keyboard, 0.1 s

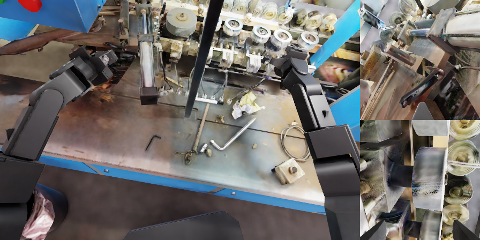R 466 516 573, 18 23 96, 5 -97 22, 56. L -176 446 436, 34 26 90, 53 74 -41, 0. Camera 766, 8 89 44, 100 -9 0

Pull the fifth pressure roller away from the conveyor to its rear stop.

R> d10 f2 e1
